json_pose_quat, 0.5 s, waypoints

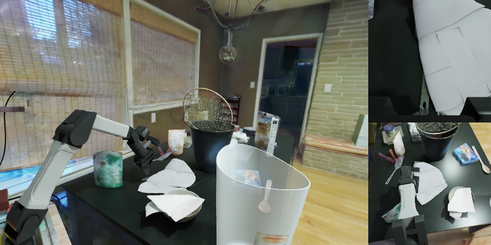R 496 130 55, 53 0 -85, -2 -100 -1, 32. Camera 30 -626 518, 69 69 -22, 71 -70 2
{"arm": {"position": [0.496, 0.130, 0.055], "rotation": [0.002, -0.960, 0.013, -0.278], "gripper": 0.032}}

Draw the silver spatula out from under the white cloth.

{"arm": {"position": [0.489, 0.128, 0.037], "rotation": [-0.007, -0.965, 0.019, -0.262]}}
